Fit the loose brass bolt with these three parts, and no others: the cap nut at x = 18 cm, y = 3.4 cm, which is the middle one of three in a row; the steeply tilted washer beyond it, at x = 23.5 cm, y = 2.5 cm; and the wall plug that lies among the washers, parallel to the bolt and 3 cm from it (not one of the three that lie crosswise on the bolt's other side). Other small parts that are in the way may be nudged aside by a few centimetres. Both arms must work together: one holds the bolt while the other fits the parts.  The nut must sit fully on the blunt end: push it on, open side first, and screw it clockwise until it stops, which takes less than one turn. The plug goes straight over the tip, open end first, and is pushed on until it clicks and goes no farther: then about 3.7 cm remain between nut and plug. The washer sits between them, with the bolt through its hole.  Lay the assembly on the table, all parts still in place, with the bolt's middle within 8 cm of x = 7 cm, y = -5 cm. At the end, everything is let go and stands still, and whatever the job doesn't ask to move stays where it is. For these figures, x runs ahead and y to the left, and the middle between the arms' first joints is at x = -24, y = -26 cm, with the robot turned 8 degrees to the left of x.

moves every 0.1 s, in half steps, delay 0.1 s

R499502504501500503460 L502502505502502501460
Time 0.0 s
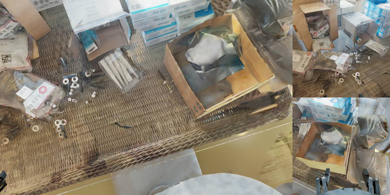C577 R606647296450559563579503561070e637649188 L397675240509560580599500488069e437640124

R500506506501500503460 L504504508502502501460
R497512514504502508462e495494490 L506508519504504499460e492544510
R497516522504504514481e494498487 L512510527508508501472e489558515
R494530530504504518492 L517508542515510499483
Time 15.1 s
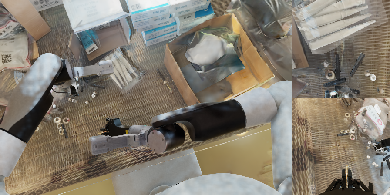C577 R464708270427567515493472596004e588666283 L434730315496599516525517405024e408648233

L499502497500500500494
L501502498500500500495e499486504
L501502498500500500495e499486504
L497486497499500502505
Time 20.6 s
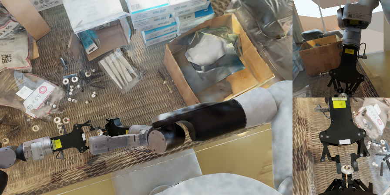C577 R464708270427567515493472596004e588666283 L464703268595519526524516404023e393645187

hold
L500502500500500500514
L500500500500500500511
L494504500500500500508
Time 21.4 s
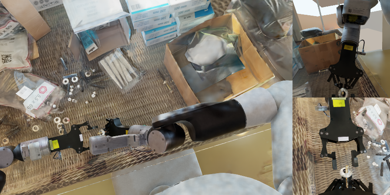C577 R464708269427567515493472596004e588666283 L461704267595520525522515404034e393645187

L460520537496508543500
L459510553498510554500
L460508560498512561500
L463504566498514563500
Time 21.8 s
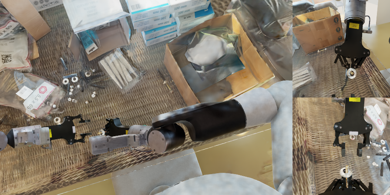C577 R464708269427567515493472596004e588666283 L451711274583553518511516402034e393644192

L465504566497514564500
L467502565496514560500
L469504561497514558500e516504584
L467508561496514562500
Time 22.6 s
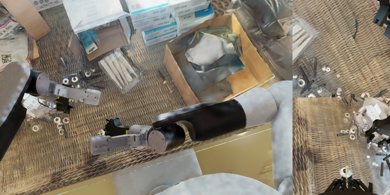C577 R464708269427567515493472596004e588666283 L436718296515599502483505402034e399642221

L489518520499504516500
L494512506499500508500e507482515
L497504501e504480508
L495496502
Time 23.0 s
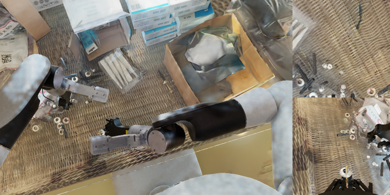C577 R464708269427567515493472596004e588666283 L434722300501600500480500402034e403638229

hold
hold
hold
L499510502500500500481
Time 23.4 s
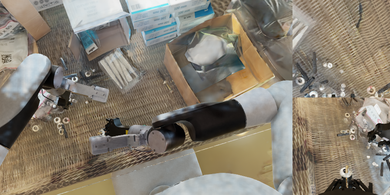C577 R464708270427567515493472596004e588666283 L433722300500600500479500402034e403637230

L497524501500500500481
L497534497500500500488
L495538496e506492508
L497534497e506484513
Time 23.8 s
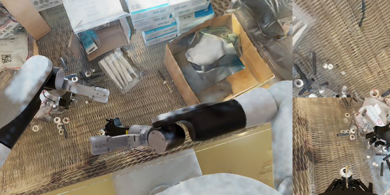C577 R464708270427567515493472596004e588666283 L433725300500600501480501402016e404638230

L494522500
L497518501
L500518500
L501512496
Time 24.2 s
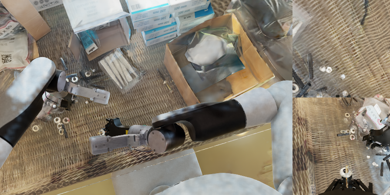C577 R464708270427567515493472596004e588666283 L433730300500600501480501402016e405636232

L499504497e502488505
L499502497e502488505
hold
hold
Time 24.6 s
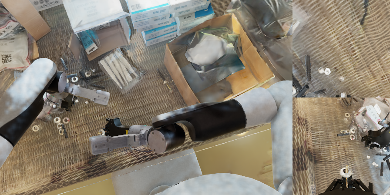C577 R464708270427567515493472596004e588666283 L433732300500600500480500402016e405635232

hold
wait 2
L500502500500500500484
L500502500500500500484
L500502500500500500490
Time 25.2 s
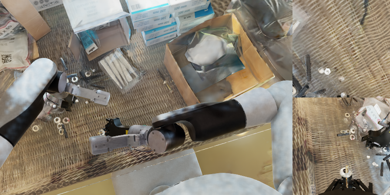C577 R464708270427567515493472596004e588666283 L433732300500600500480500402010e405635233

L500504500500500500490
L500504500500500500490e505480510
Le507476511
L498488499
L498472499
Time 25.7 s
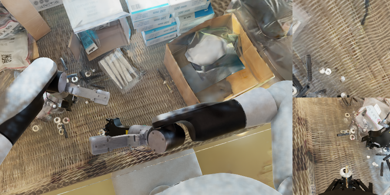C577 R464708270427567515493472596004e588666283 L433732300500600500480500402010e406632233

L503454497499494497490
L504446493498488493490
L513446481493470485490
L519448468488452479490e485474476
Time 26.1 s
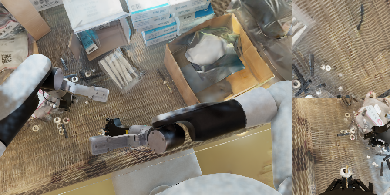C577 R464708270427567515493472596004e588666283 L434724298504600497487498401010e404629231

L524452460484440473490e480480466
L522456455482434473490
L525458451481432470490
L528460450481432468490
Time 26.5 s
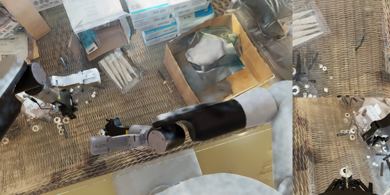C577 R464708270427567515493472596004e588666283 L439715290523597491523486404010e400626225

L528462448481430468490
L526462448481430468490
L526460448481432468490
L524462447481434470490
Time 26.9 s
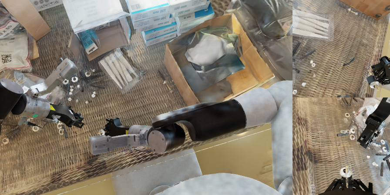C577 R464708270427567515493472596004e588666283 L447706279552586499564460434010e394630206

L525462445479432470490
L526464443479432470490
L526474450482440473490
L528482455483446475490e511490405
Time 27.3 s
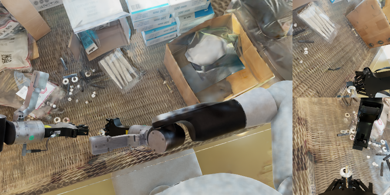C577 R464708270427567515493472596004e588666283 L453698269566573516575438474010e392632187

L525502475489468488490
L524516491495488496490
L523518500
L519518500
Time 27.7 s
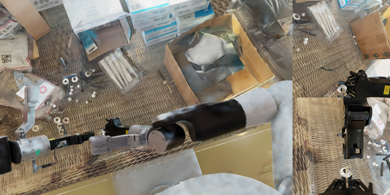C577 R464708270427567515493472596004e588666283 L458698266568569526572431494010e393631177

L511510499
L505504498
hold
hold
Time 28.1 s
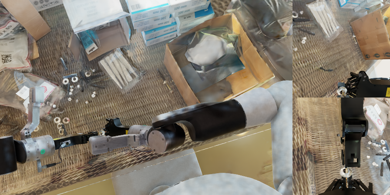C577 R464708270427567515493472596004e588666283 L460700266568569525572431494010e393632178

L504504499
L509508499
L511510499
L510510501
L508508501
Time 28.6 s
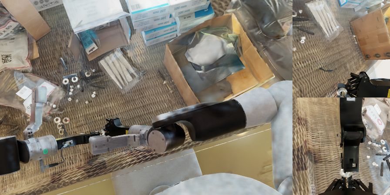C577 R464708270427567515493472596004e588666283 L461701266568569525572431494010e393632179

L506506500
L504504499509510503490
L503502499519520506490
L503502499544546515490
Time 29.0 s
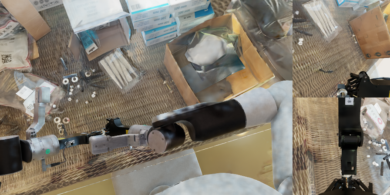C577 R464709270428567515493472596004e588666283 L462702266568569525573433487010e393632180

L502502501566566524490
L502500501577578528490
R499496497 L501500498583586530490
R499498496 L501500496583586530490
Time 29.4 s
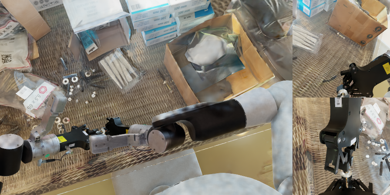C577 R464709270427567515494471596004e588666283 L462702267568569526563463432010e393632180

R499500496 L501502498580584532490
L503500499575578528490
L502500501573574527490
L502500501573574527490
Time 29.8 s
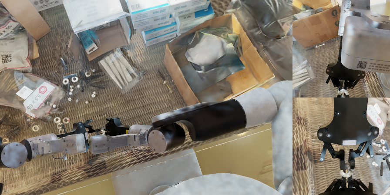C577 R464709270427567515493472596004e588666283 L462702267568569526511525404010e393632180

L504500501573576527490
L504500499571576526490
L504498501571574526490
L504498501574574525490e500514500
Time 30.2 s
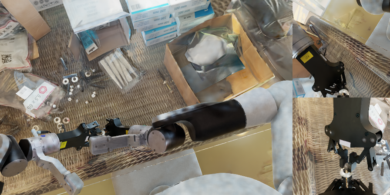C577 R464709269427567514493472596004e588666283 L462702268568569525454567441010e393633180

L502498501574574525490e500516500
L503500497573576527490
L503500497578584531490
L504500495586590533490
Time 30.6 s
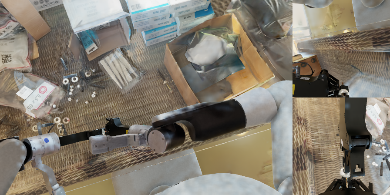C577 R464708270427567515493472596004e588666283 L463702268568568526430571498010e393634180

L504498495595598537490
L503498492601606539490
R500500494 L504500489602610541490
R501500492 L503500484581592534490
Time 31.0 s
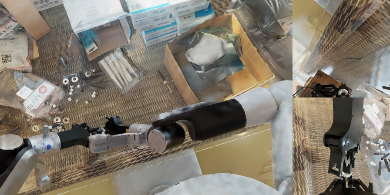C577 R464708271427567516494471595005e588666283 L463702269568568528436537567010e393634180

R501500492 L503502484557566526490
L501498492520524509490
L499494497
L498496499
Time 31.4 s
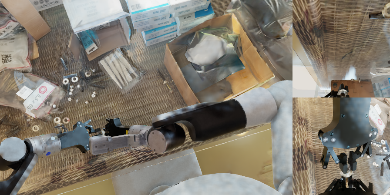C577 R464708269427567514493472596005e588666283 L463702267568569525463503593010e393634180

R501502504
R501502504
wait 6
L498496499500500500514
L496494499500500500508
L489488496500498500506
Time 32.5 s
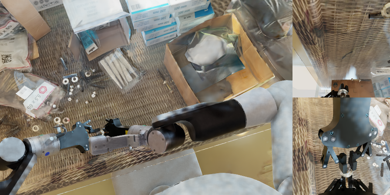C577 R464708270427567514493472596005e588666283 L463701267568569525463503593015e393634179

R499498496 L481482494
R499498496e499486508 L468484493495486502500
Re499482508 L461490497487476506500
R500498500504496499496 L458506500479462512500
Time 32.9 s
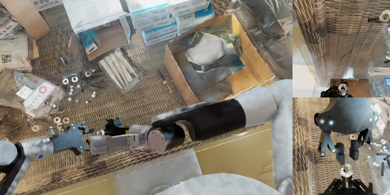C577 R464709269427567514493472596005e588666283 L459698266567569526460505591018e393632176

R500500500506494500496 L458516505474450514500
R500500500518482496496 L461522502472448514500
R501500503532470494496 L461524502472448514500
R500496506542462493496 L461526502470446515500
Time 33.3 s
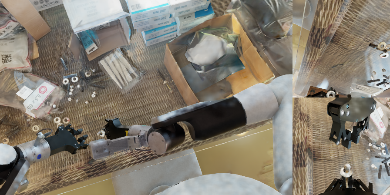C577 R464709269427567514487466593005e587662285 L451701266551580532431515571018e394630173

R501498504547456491496 L463526502467446516500
R499498504550454490496 L465524503470448515500
R500498506550454490496 L465524505471450516500
R500498506550454490496 L459526503469446517500
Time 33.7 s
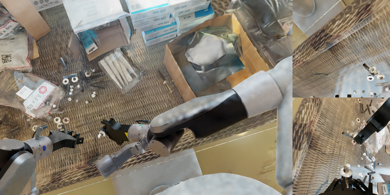C577 R464708270427567514456438565005e583645291 L442707267527592528406519529018e393633179

R501500511553456488496 L457528502465442516500
R501500509553454488496e467428504 L456532500463438517500e498534569
R502500507553452488496e469432498 L456534500462438519500e502534575
R503502510550456490496 L467538497468448514500e505526567
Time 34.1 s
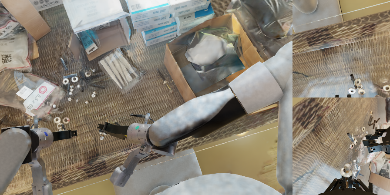C577 R463708271426566514437425521005e576629292 L433712268508599514401510486018e392637189

R503502510548458489496 L479538499476466509500
R503504510537468489496 L485534499488482504500
R504502508528476493496 L494532500495492502500
R504502506515486494496 L497520497
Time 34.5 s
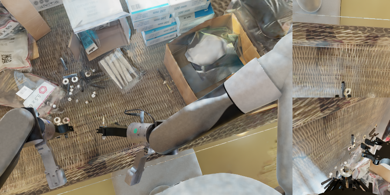C577 R463708271426566514432428484005e571619291 L429718268501600502407502464018e393640198

R504504506506496496496 L501510496e499492508
R504504506e502500501 L499504497e500490506
R504504506e504502501 L496500499
R505504504
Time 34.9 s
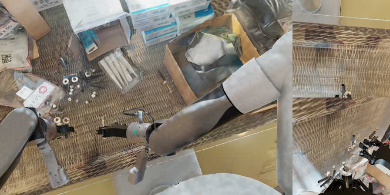C577 R463708272427567514432431475005e569617291 L429720268500600501407501462018e393640199

R504504506
R502502505
hold
hold
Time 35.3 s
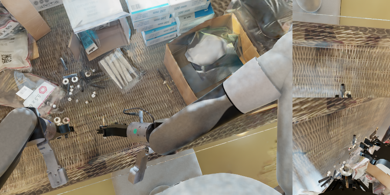C577 R464708272427567515432431475005e569617291 L429720268500600500407500462018e393640199

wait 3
L500518500
L500536500500498500500
L503546497
L503548497
L503538497
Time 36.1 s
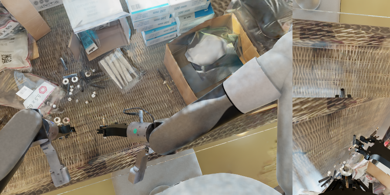C577 R464708272427567515432431475005e569617291 L428727268500600501408500462018e393641200

L501526496e501494511
L498514506e501488515
L492504516
L495500513
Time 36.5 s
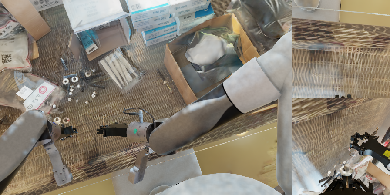C577 R464708272427567515432431475005e569617291 L428732268500600500408500462018e393641202

hold
hold
hold
L500502500500500500481
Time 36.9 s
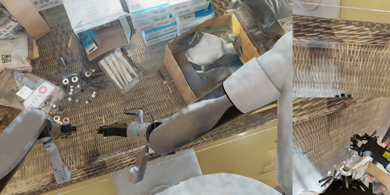C577 R464708272427567515432431475005e569617291 L428732269500600500408500461018e394641203

L500504500500500500481
L502504501500500500491
L500504500500500500493
L501504498498500499492
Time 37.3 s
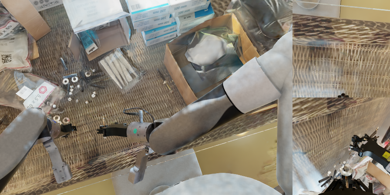C577 R464708272427567515432431475005e569617291 L428732269500600501408500462008e394641203

L501504498498498499492e499486508
L501488498e499480504
L499472496
L508450507506504496492
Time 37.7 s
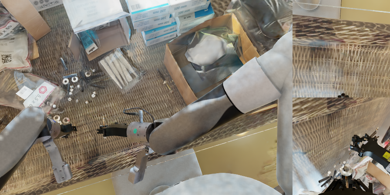C577 R464708272427567515432431475005e569617291 L428731269500600499408500461008e393639204

L519440513508508490492
L539434528517514476492
L559434539524520466492
L571432545529524457492
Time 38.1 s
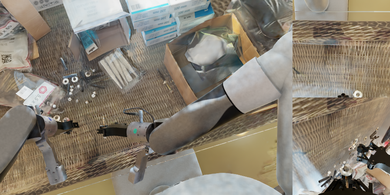C577 R464708272427567515432431475005e569617291 L435719273514599507406515470008e393636200

L580432550533528452492
L580434550534530450492
L581438547532530450492
L569456534524522460492
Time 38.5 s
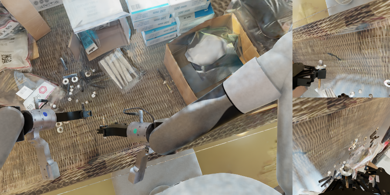C577 R464708272427567515432431475005e569617291 L452704283551583523415552499008e392636197

L560474523517518470492
L545496509510510482492
L532514498504504493492
L523520489
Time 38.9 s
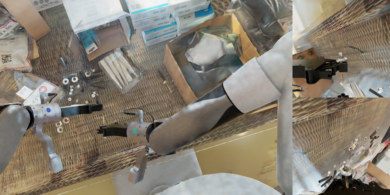C577 R464708272427567515432431475005e569617291 L463700287567570525426566514008e393640199

L519518487
L511512493
L503506497
hold
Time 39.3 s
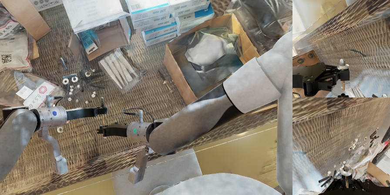C577 R464708272427567515432431475005e569617291 L466702286568569525427567515008e393640199

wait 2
L499502496
L499500491
L499502489
L499502491
L499504489
